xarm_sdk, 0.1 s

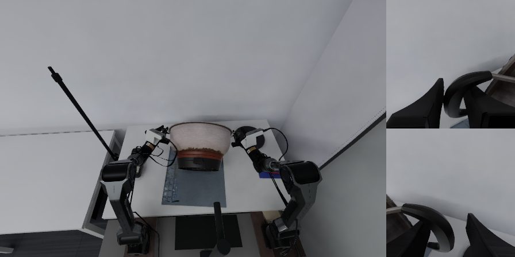R 456 -202 181, 95 30 -3, 30 -95 10, 41. L 497 204 180, 87 -49 -2, -49 -87 -7, 22. Camera -122 44 891, 65 0 -76, -3 -100 -2
right.set_servo_cartesian([455.8, -201.6, 181.5, 107.4, -84.0, 89.9])
right.set_gripper_position(396)
left.set_servo_cartesian([496.6, 203.6, 179.9, -109.5, -85.8, -99.6])
left.set_gripper_position(213)

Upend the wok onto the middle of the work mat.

right.set_servo_cartesian([455.4, -202.3, 182.5, 108.5, -83.8, 88.7])
right.set_gripper_position(402)
left.set_servo_cartesian([496.6, 203.8, 179.8, -110.0, -85.7, -99.0])
left.set_gripper_position(0)
